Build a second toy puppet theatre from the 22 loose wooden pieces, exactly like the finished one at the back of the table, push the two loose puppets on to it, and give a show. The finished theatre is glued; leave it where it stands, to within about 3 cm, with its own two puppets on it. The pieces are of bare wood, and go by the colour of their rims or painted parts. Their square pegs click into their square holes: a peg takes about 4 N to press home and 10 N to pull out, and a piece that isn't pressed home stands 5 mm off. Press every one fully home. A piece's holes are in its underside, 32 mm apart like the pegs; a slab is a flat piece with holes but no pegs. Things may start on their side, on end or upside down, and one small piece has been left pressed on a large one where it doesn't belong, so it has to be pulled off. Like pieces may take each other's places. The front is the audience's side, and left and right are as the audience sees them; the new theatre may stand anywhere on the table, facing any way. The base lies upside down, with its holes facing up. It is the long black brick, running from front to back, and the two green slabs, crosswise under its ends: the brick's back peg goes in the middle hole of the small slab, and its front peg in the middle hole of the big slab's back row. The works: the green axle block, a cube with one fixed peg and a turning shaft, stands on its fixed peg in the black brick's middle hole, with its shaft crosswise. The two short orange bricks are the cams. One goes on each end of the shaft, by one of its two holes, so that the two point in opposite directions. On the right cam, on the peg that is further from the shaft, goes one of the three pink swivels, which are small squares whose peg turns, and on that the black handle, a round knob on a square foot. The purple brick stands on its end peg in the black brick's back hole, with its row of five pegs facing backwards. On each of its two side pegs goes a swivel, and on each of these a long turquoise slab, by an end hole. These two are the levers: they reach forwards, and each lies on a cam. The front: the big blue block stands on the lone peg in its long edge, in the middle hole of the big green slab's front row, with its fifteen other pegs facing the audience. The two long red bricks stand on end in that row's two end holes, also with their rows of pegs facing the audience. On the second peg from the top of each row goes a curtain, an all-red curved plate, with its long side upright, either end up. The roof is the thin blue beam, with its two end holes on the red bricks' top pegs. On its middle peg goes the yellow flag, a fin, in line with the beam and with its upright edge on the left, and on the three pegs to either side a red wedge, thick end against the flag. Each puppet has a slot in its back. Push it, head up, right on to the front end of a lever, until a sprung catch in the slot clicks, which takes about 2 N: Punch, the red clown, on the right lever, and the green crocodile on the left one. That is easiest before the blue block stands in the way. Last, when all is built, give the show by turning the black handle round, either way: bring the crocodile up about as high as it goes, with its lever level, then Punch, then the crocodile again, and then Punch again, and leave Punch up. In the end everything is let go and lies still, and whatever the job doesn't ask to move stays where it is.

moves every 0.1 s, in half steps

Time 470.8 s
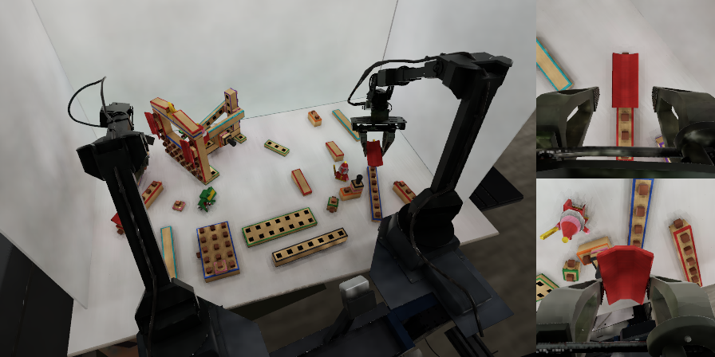C549 R580669418504594467401507509043 L394672389480588458408498539055

R651534449480442504490
R646546443478442505490
R619568445478454505490
R593586446478464505490
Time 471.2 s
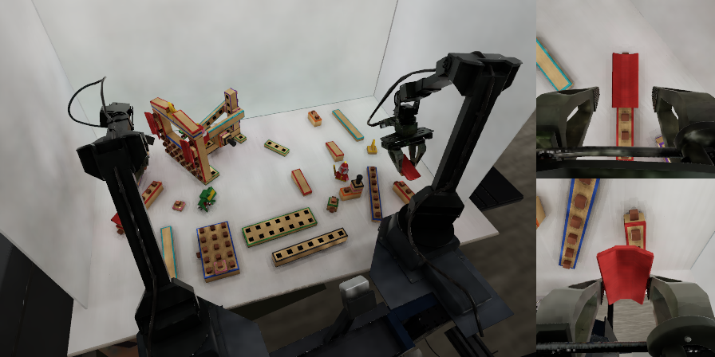C549 R606678409515590460405502469043 L394672389480588458408498539055

R554580459484480503490
R527568467486492499490
R509542479490498498490
R504522486494500500490
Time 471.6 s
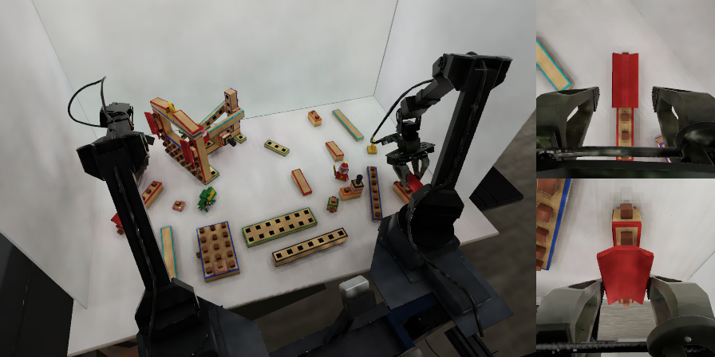C549 R611688405518588456407500462043 L394672389480588458408498539055

R503508492
R502506490
R502506490
R502506490
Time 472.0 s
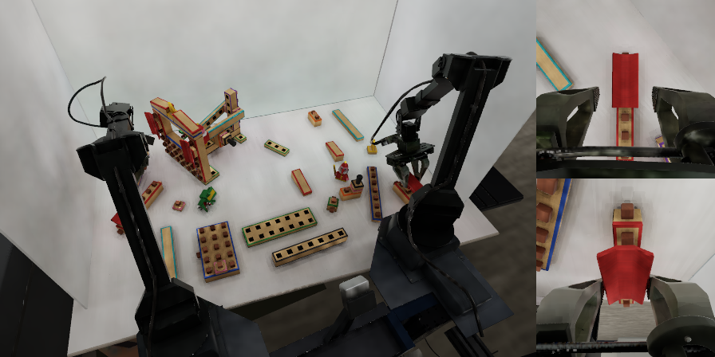C549 R611688405518588456407500462043 L394672389480588458408498539055

R502504493
R503504495
R503502497
hold
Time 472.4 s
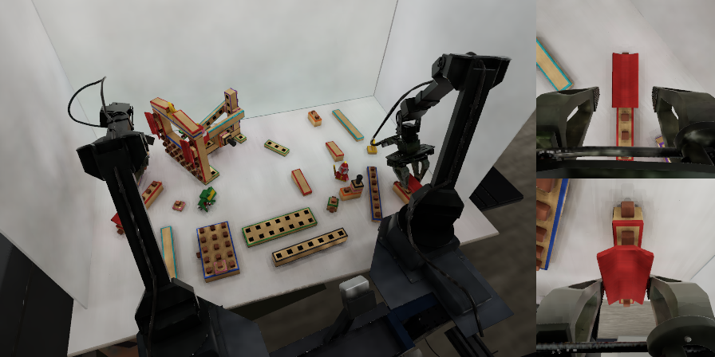C549 R611689404518587455407499462043 L394672389480588458408498539055

hold
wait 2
R504502499498502501490
R507506496498504504490
R504508499
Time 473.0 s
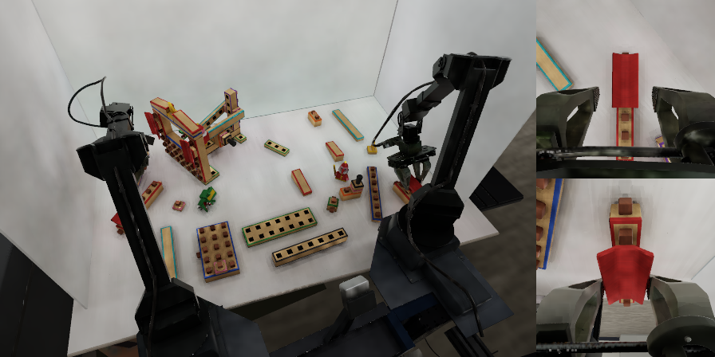C549 R612689403516587453407498464043 L394672389480588458408498539055

R501506502
R498504507
R498502507
R498502507
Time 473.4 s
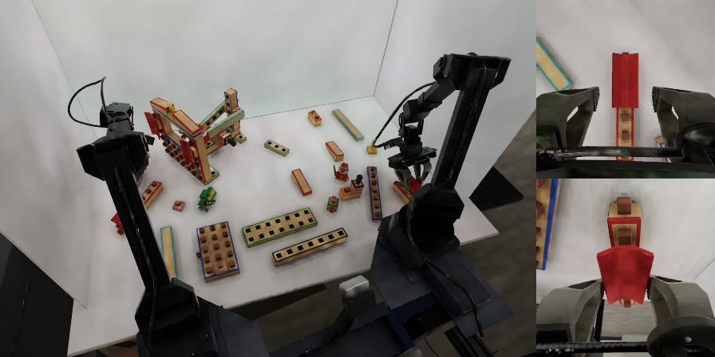C549 R612690403516587453406498465043 L394672389480588458408498539055

R498502504
R498500507
R498500507
R498500504
R500500506
R500500503
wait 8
R500502500
hold
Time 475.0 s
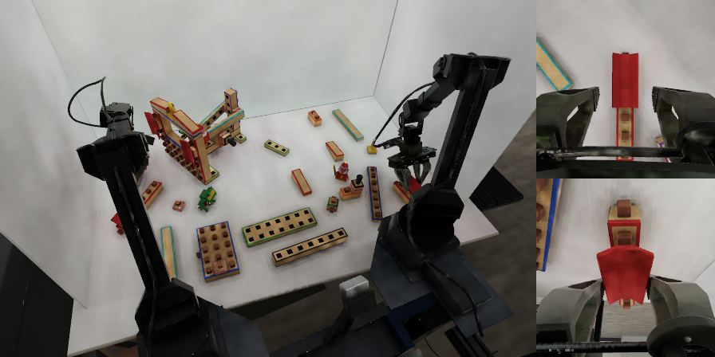C549 R612690404515587454407498465043 L394672389480588458408498539055

R501502502
R500502500
hold
R498502501
R500504500
R500504503
R500504500
R500504500
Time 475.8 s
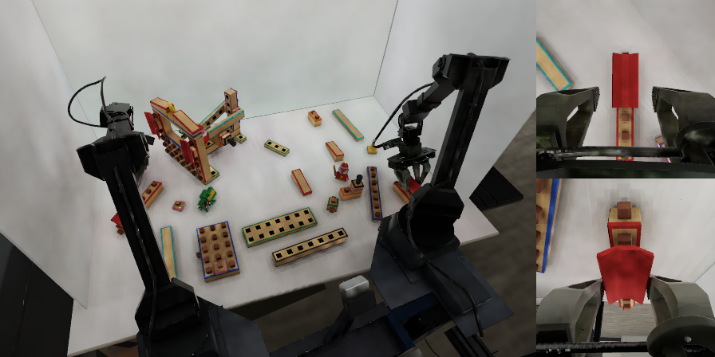C549 R612691404515587453407497465043 L394672389480588458408498539055

R498504501
R500504500
R500504500
hold
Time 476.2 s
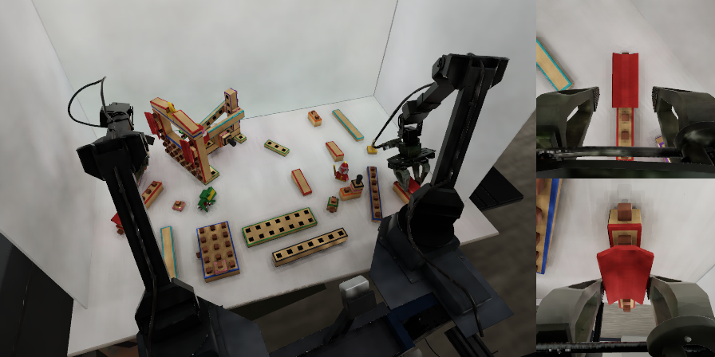C549 R612692404515587453407497464043 L394672389480588458408498539055

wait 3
R498506501
R498512501503500500490
R497514500
R496518498
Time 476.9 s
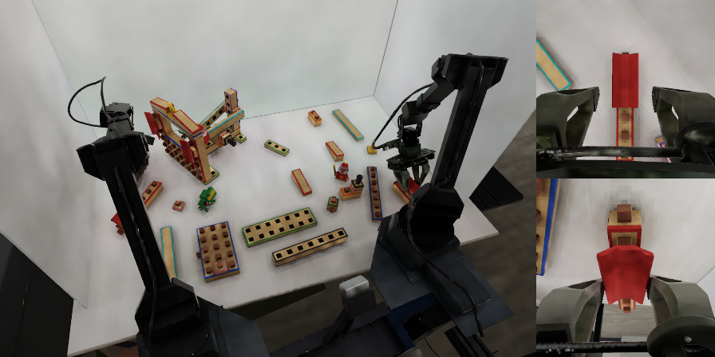C549 R612693404515587454407498464043 L394672389480588458408498539055

R496518498500500500490
R496514495
R498510494
R497510497
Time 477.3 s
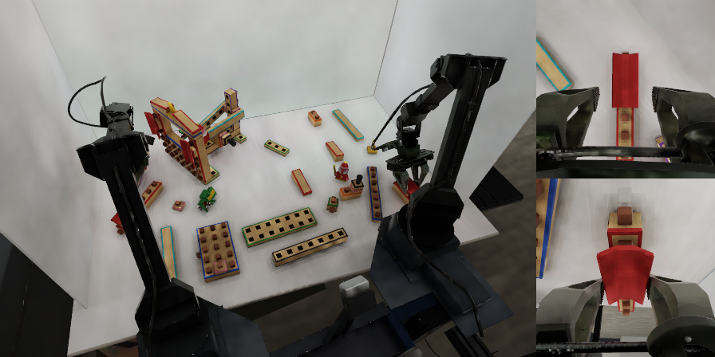C549 R612693404516587454407498464043 L394672389480588458408498539055

R498510494
R498510494
R499508496
R500504497
R500502497
R499500498
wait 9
R500498500
hold
hold
R500498500500500500514
R500498500500500500513
R500498500500500500512
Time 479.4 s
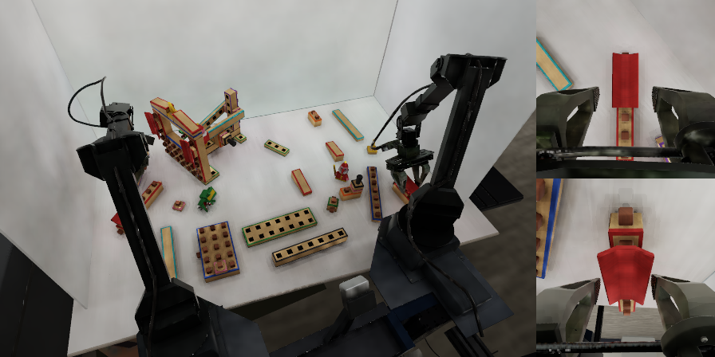C549 R611693404515587454407497465055 L394672389480588458408498539055

hold
hold
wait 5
R495480504496500498500
R489458509493500498500
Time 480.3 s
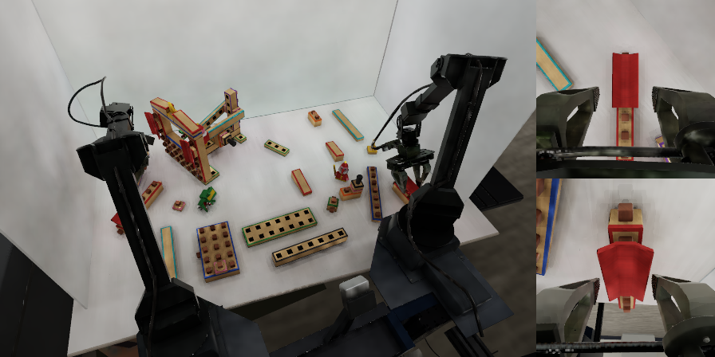C549 R612692403515587452406497465055 L394672389480588458408498539055

R474438528
R457428542
R408434556500502506495
R365444564499506508495
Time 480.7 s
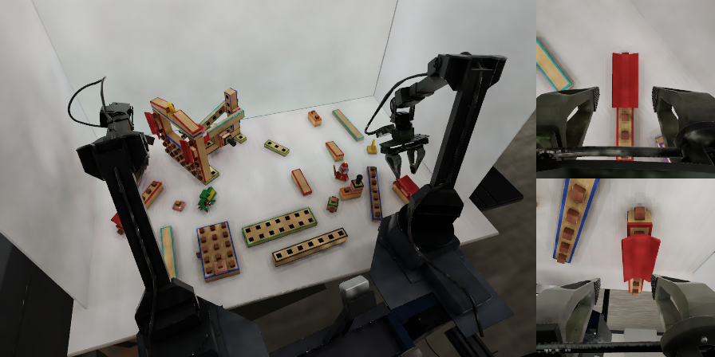C549 R605681409515585450406496466054 L394672389480588458408498539055

R335456560501504510500
R322464550502504511500
R318474543506502510500
R315476540508500509500
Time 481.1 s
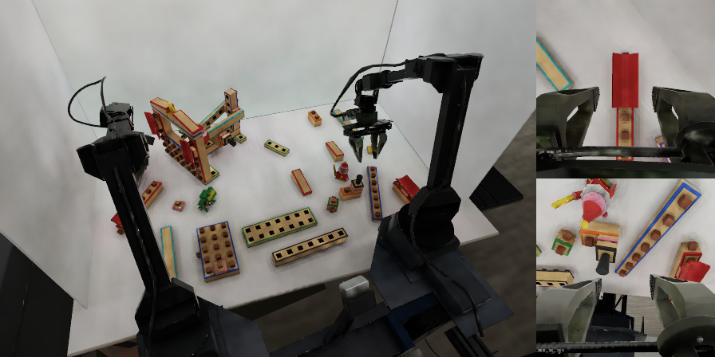C549 R572673419508587452406491468051 L394672389480588458408498539055

R314494544518496506500
R314510547524494503500
R321538546528492502500
R327558544531492502500
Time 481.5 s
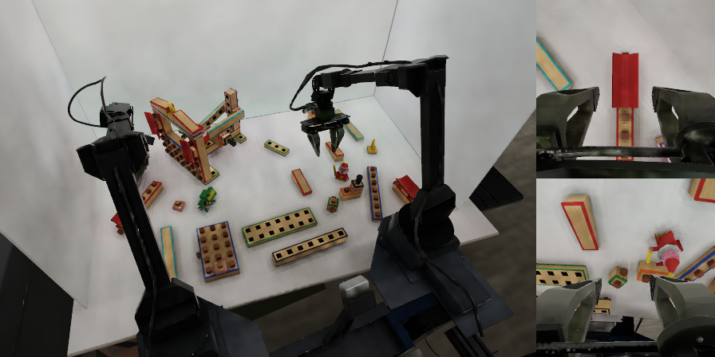C549 R541675427508593465407495465051 L394672389480588458408498539055

R354572533528496502500
R376574525525496502500
R431564512514498501500
R473556499507500499500
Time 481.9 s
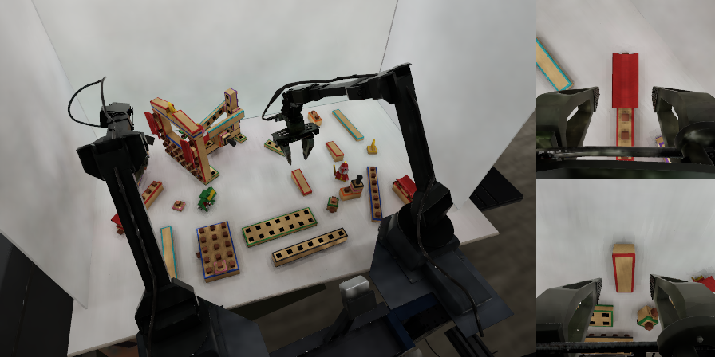C549 R523687430508597476408498462051 L394672389480588458408498539055

R496534498
R499518498
R500508497
R499506496
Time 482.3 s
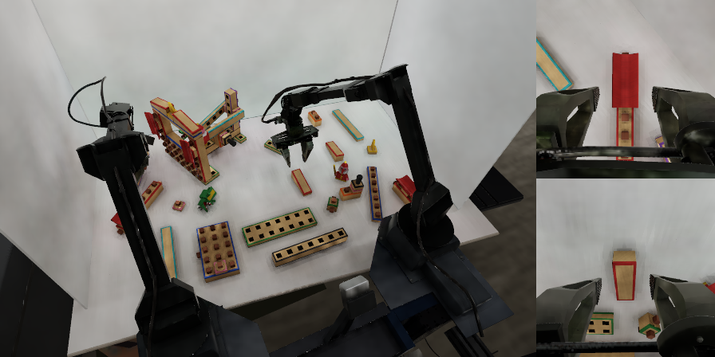C549 R523690430508597477407499462051 L394672389480588458408498539055

R499506496
R499506496
R499506496
hold
hold
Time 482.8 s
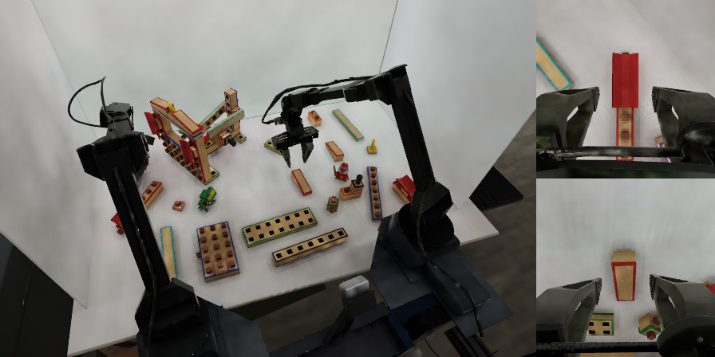C549 R523690430508597477407499463051 L394672389480588458408498539055

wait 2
R499514498
R499530496500498503500
R499544490
R502550487
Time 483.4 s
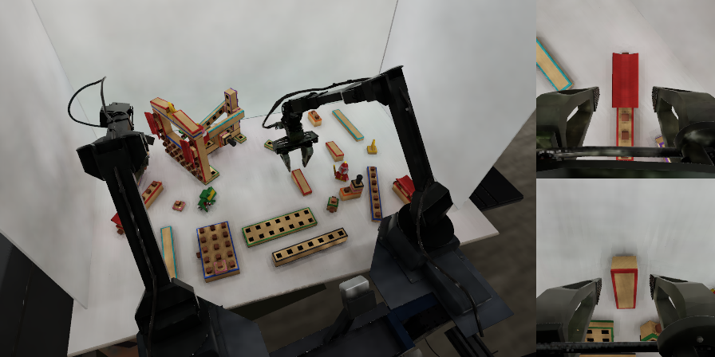C549 R523695429508597477407499463051 L394672389480588458408498539055

R505546485
R506540482497498500500
R502524487
R499510493
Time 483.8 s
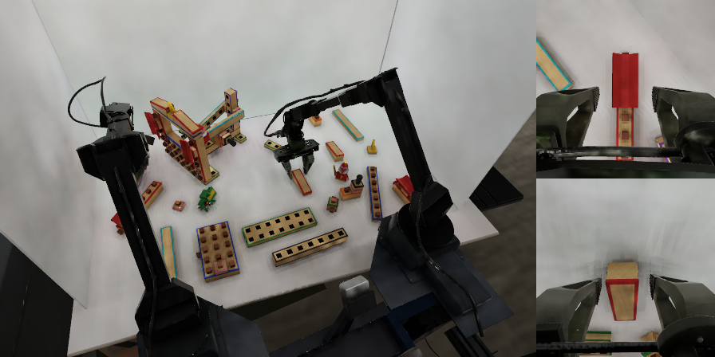C549 R525702427508597476407499463051 L394672389480588458408498539055

R496502495
hold
R497500497
R497500497
hold
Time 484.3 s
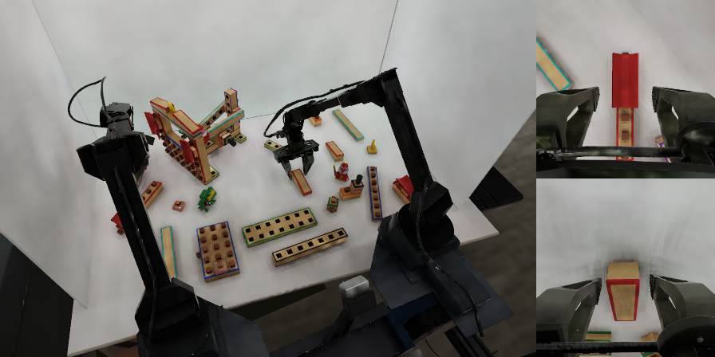C549 R524702427508597476407499463051 L394672389480588458408498539055

hold
hold
hold
hold
R500500500500500500460
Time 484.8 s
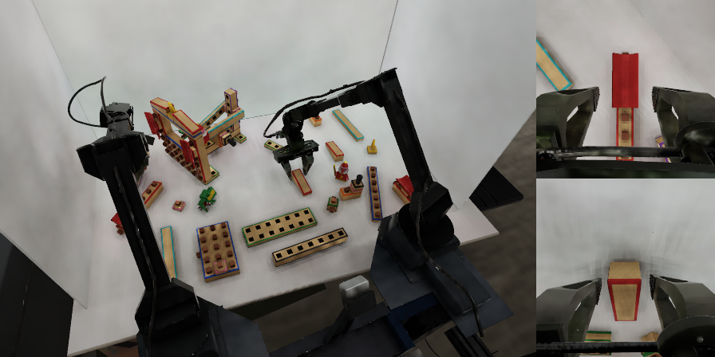C549 R524702427508597476407498462044 L394672389480588458408498539055

R500500500500500500460
R500500500500500500464
R500500500500500500470
R500500500500500500470
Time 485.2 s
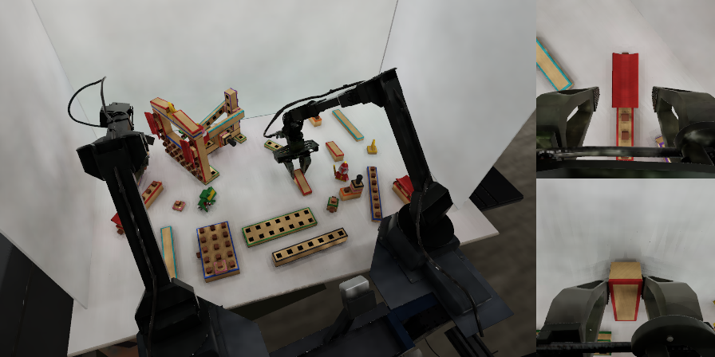C549 R524702427508597476407498462031 L394672389480588458408498539055

R500500500500500500470
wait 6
R503476497499500498490
R505454493497500497490
R507422508498488501490
R502398524504478507490
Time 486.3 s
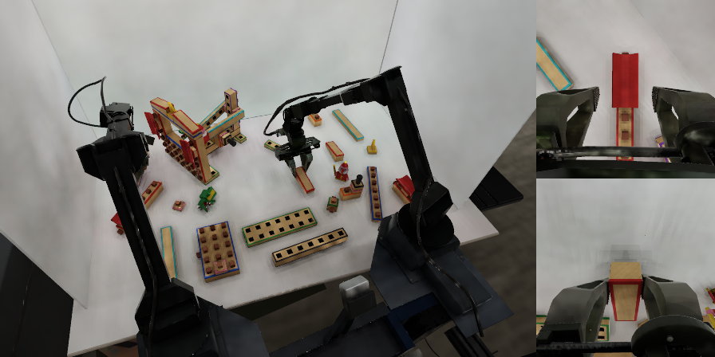C549 R525696425510596474409498458031 L394672389480588458408498539055

R504406557510448515490
R505422585515420521490
R512448603517404523490
R520460609520398520490
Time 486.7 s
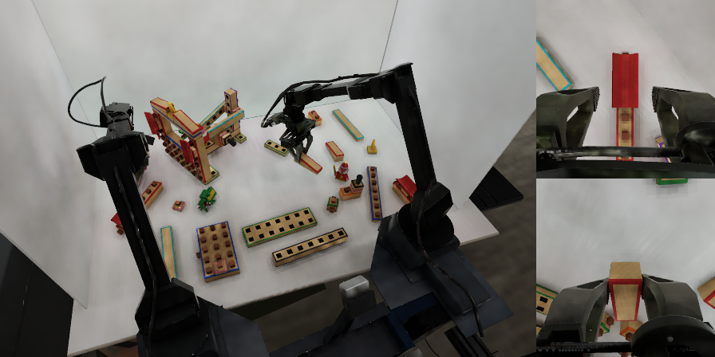C549 R527687435511598484444493417031 L394672389480588458408498539055

R528470600517392514490
R533474590518388511490
R535474581517386507490
R540476571515386503490
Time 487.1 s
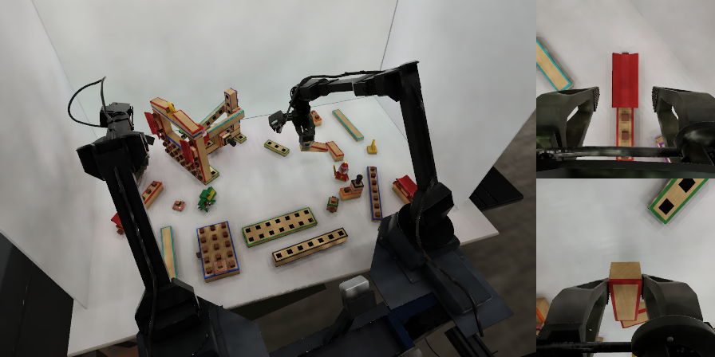C549 R532686448512599500516498401031 L394672389480588458408498539055

R537482568513388497490
R533484572513388494490
R525490578515394490490
R519498581516400488490
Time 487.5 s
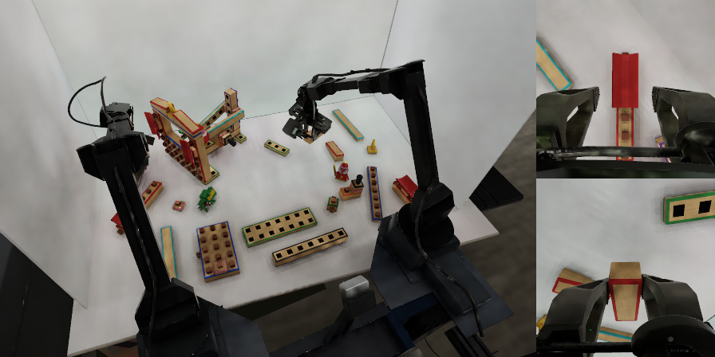C549 R536686457512598513573501431031 L394672389480588458408498539055

R513526568515426490490
R509558550511450491490
R511564528503478495490
R512558514499496496490
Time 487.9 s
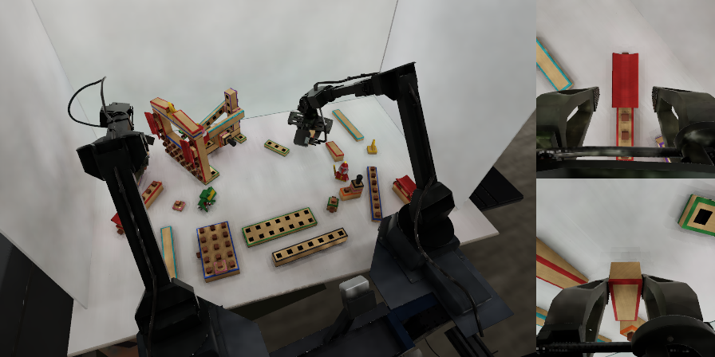C549 R537695464511597523593498463031 L394672389480588458408498539055

R510530512
R509510513
R507496515
R506492516
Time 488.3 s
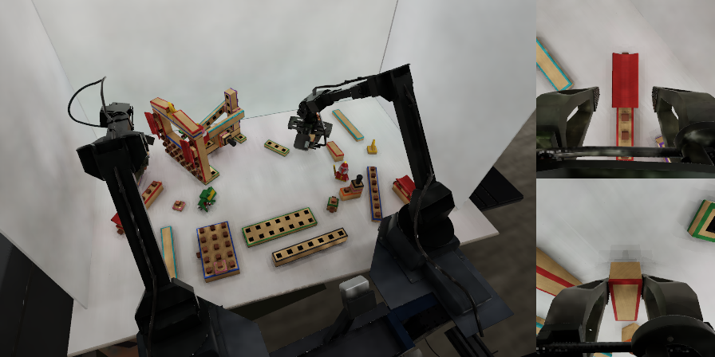C549 R538699463512597522593497463031 L394672389480588458408498539055

R506492516
R505494515
R505496512
R504498507
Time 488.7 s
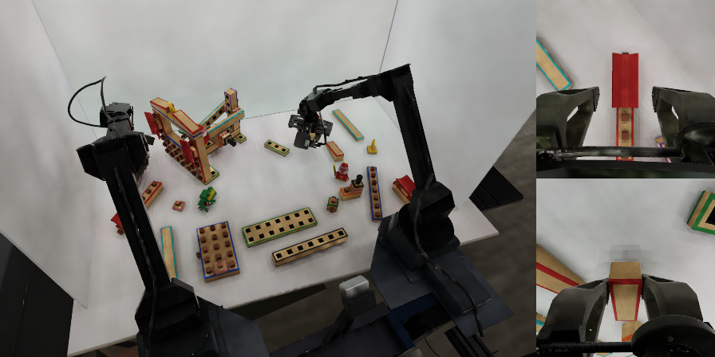C549 R538698465512597523593498462031 L394672389480588458408498539055

R503498503
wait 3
R498506501
R498512501501498502490
R497512500
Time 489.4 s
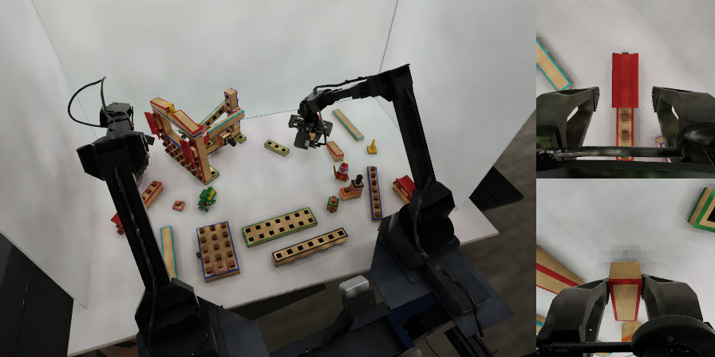C549 R538699466511597523593498462031 L394672389480588458408498539055

R499514498
R502516496
R503518495
R503516495
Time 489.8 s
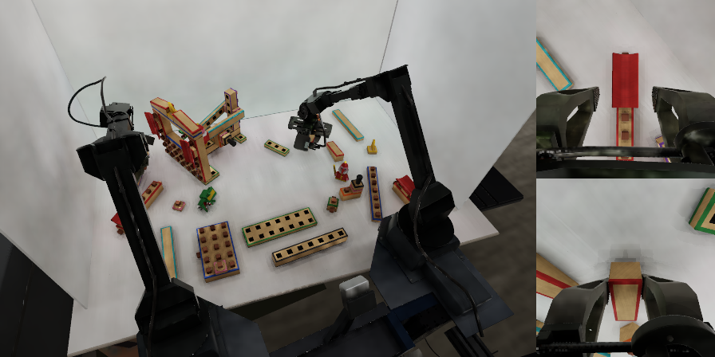C549 R538701466511596524593499463031 L394672389480588458408498539055

R503512495
R503510495
R505510493
R505512490
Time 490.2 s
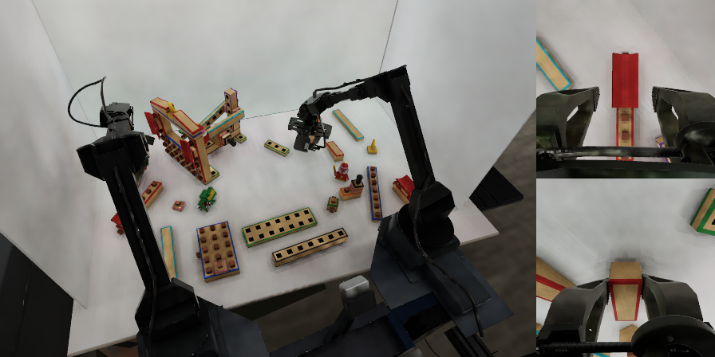C549 R538702466511596524593499463031 L394672389480588458408498539055

R505510490
R505508490
R505508490
R505508490
R505506493
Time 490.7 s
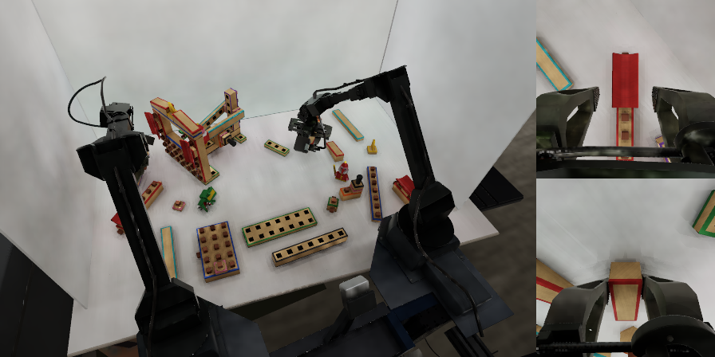C549 R538702466511596524593499463031 L394672389480588458408498539055

R503504495
R500500500
hold
hold
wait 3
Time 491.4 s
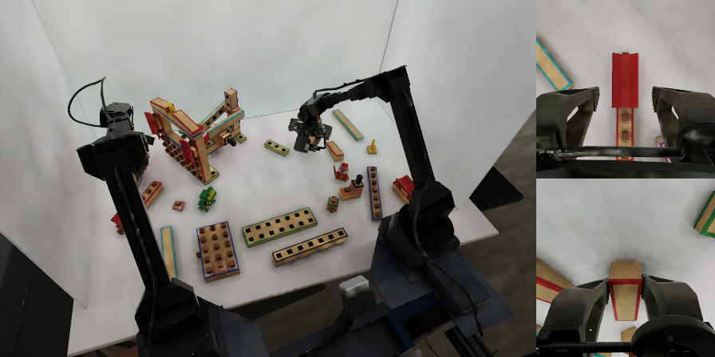C549 R538702465511597524593499462031 L394672389480588458408498539055

hold
hold
R498500501501500502514
R497500503501500502513
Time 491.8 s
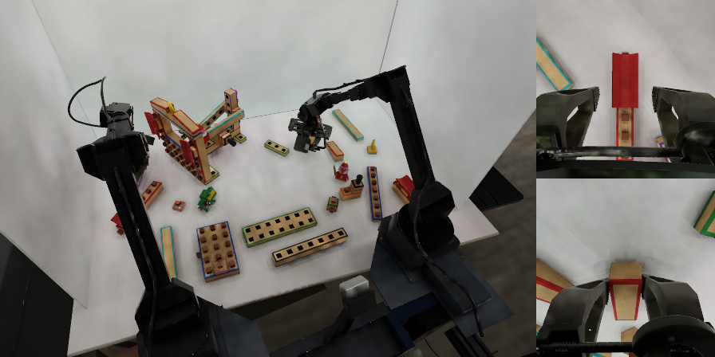C549 R538702465511597523593498462037 L394672389480588458408498539055

R498500501501500502512
R500496503
hold
hold
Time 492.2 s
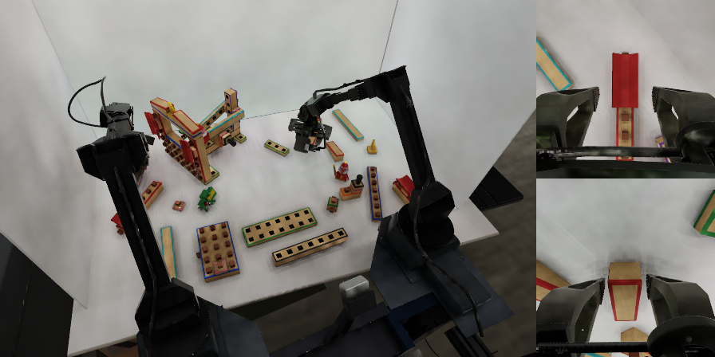C549 R538703466511597524593499462043 L394672389480588458408498539055

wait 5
R497478490499498498500
R493458482
R478436469499500498500
R466430455499502498500
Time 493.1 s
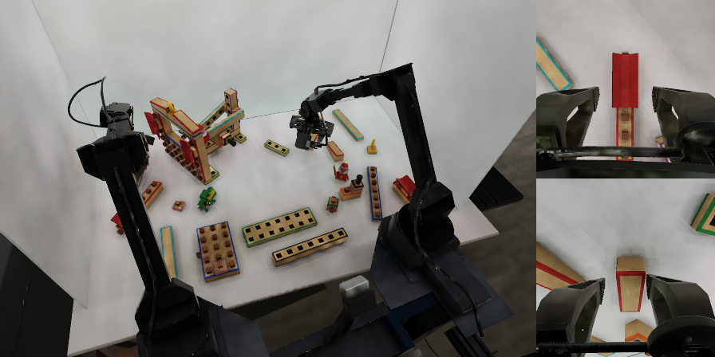C549 R538696463512597523592498461043 L394672389480588458408498539055

R443440409496512498522
R429454368493520498522
R428466337493524498514
R435472321495528497500
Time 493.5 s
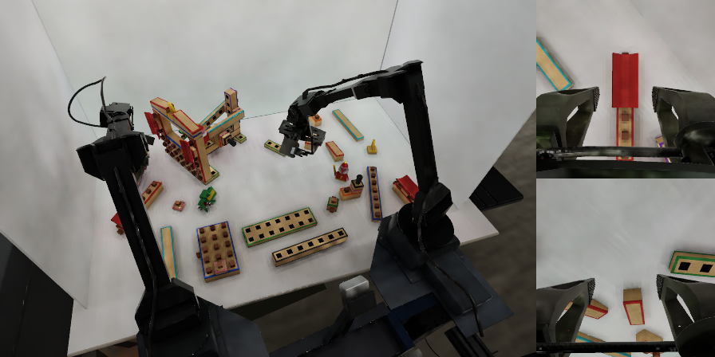C549 R528689440515597517585496448066 L394672389480588458408498539055

R443478320497534497500
R447482322497536500500
R439488328498540507500
R433492333497544515500
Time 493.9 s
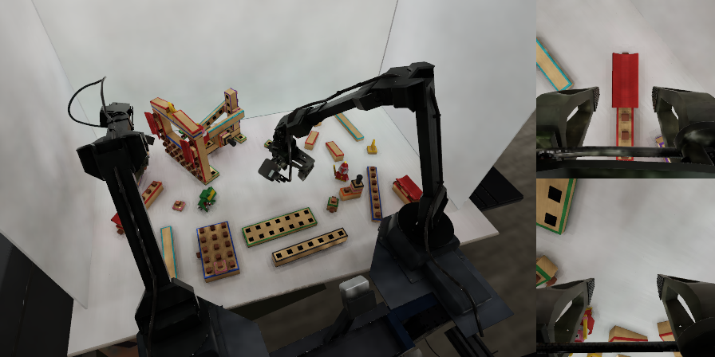C549 R519686414517598512571496430067 L394672389480588458408498539055

R430494336495548522500
R433496336492550528500
R444504355488546526500
R457514371487542525500
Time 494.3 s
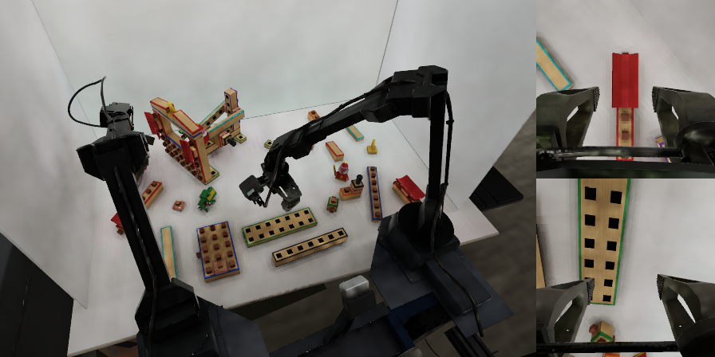C549 R507685384502600503543501410067 L394672389480588458408498539055

R483534419491528511500
R500548457494514502500
R508540482496504495500
R509528489496502495500
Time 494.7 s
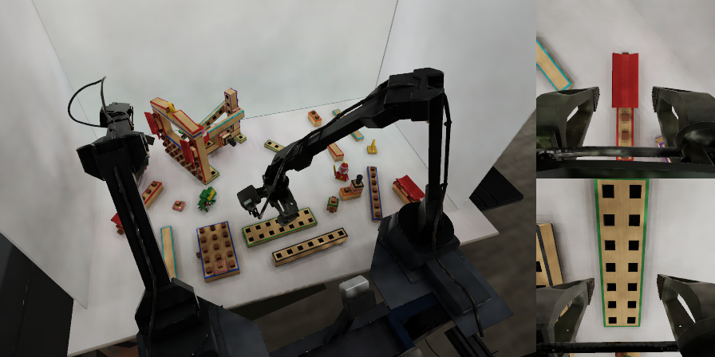C549 R506689377498600499535500406067 L394672389480588458408498539055

R506516492
R505514493
R505514493
R505514493
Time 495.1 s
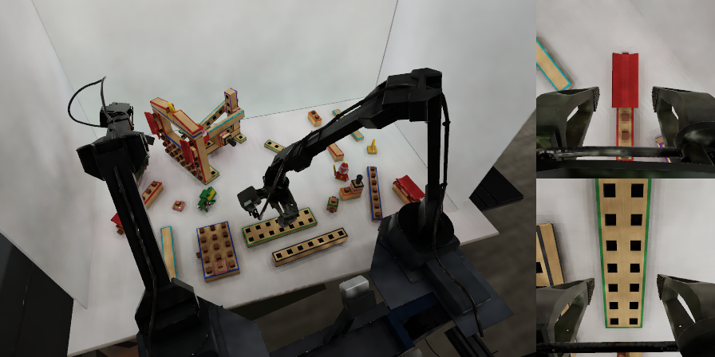C549 R506690377499600499534499406067 L394672389480588458408498539055

R503510495
R502506496
R500502497
hold
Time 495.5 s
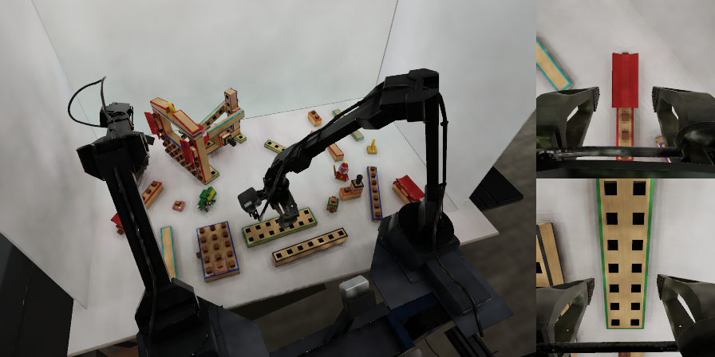C549 R506691376500600498534498406067 L394672389480588458408498539055

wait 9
R496504498507500505500
R489508496512500508500
R489512494516498510500
R489510494513496510500
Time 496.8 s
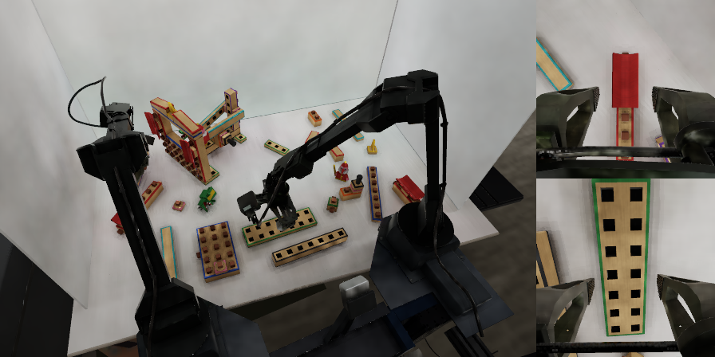C549 R505692376496600504532505405067 L394672389480588458408498539055

R499512496515496508500
R504514499515498505500
R506512498515496503500
R507512499515496503500
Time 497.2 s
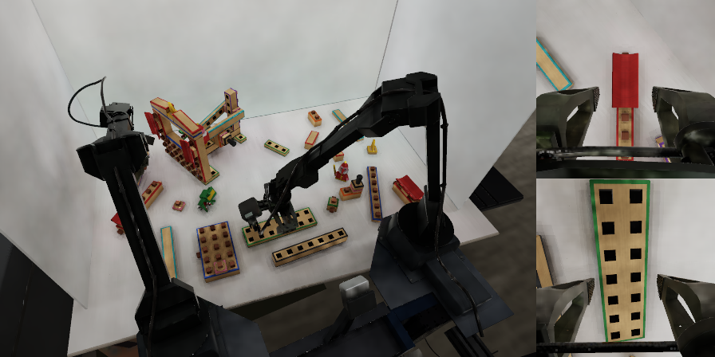C549 R505694375492599514531515406067 L394672389480588458408498539055

R508512501514496501500
R508516501508496501500
R507518502
R507516502
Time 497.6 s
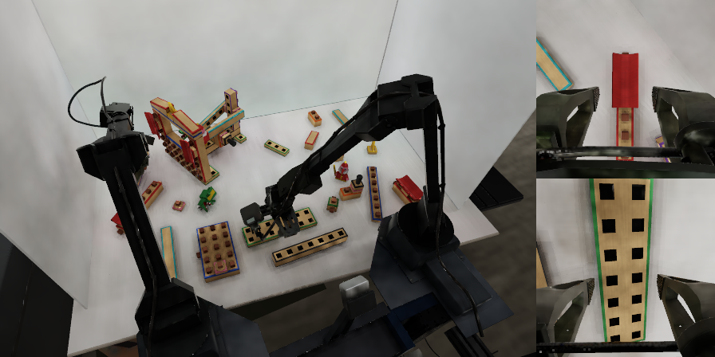C549 R505697375491598518532520407067 L394672389480588458408498539055

R507516502
R507516502
R507514502
R505512506
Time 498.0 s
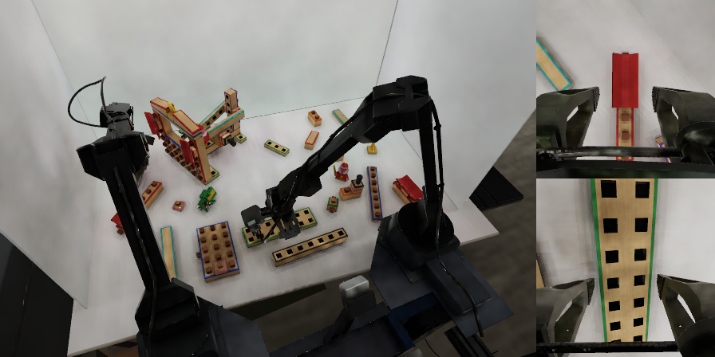C549 R505699375491598518533520408067 L394672389480588458408498539055

R507514508500500497500
R506510510
R502506514
R502502517499498498500
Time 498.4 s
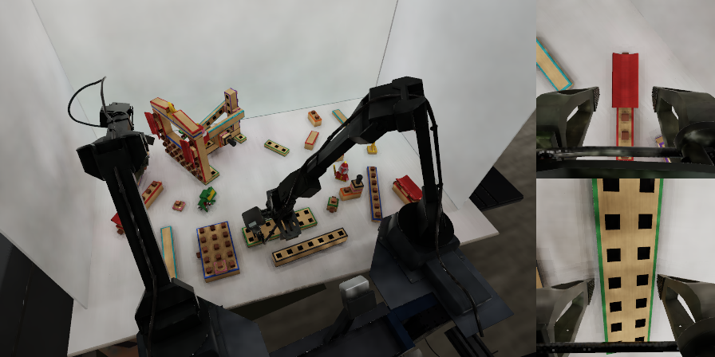C549 R507701375493598518534519408067 L394672389480588458408498539055

R499502517497498497500
R500502516490500495500
R502504511486502493500
R501506510481506493500
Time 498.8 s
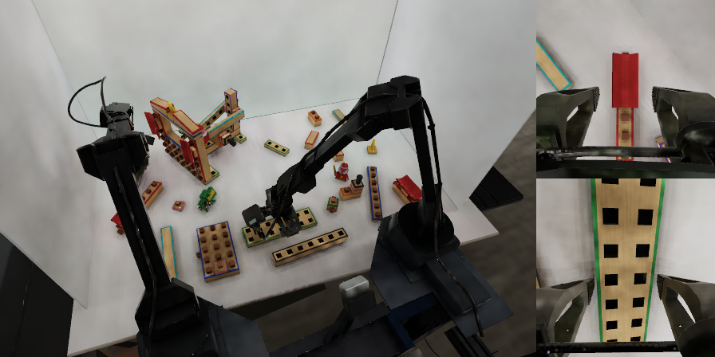C549 R507702376497599512537512408067 L394672389480588458408498539055

R500506506479506494500
R495508504480506496500
R491508502482506497500
R490508501489504499500
